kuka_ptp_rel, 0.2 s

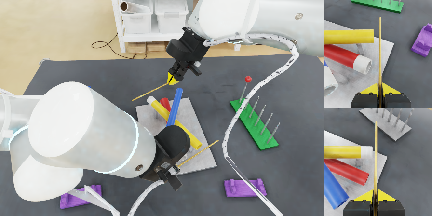R joints 18 -65 3 67 -17 26 -91, 729 -17 97, -15 46 -87, 83 54 14, 3. L joints -11 -44 6 115 65 69 -8, 441 -7 64, 26 -39 -88, -84 -55 0, 4. Camera 183 23 592, 66 -1 -75, -2 -100 -1

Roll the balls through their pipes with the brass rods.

R: PTP_REL {A1 0.22, A2 2.00, A3 0.12, A4 2.10, A5 0.21, A6 -0.24, A7 0.52}
R: GRIP(0.0)
L: GRIP(0.0)
